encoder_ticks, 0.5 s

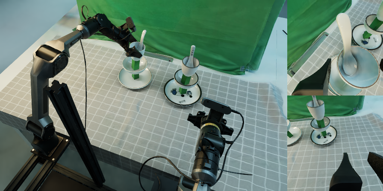R joints 1 38 -28 -2 25 2, 232 -284 217, 81 4 -58, 1 -100 -5, 43. L joints -9 115 -104 -37 55 59, 491 109 203, 39 -58 -71, -82 -58 2, 99. Camera -255 -230 875, 58 23 -78, 38 -92 0
2056,2478,1728,2028,2335,2071,43,1949,3351,865,1626,2678,2723,99

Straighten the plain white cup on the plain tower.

2056,2478,1728,2028,2335,2071,44,1949,3358,868,1627,2668,2721,99
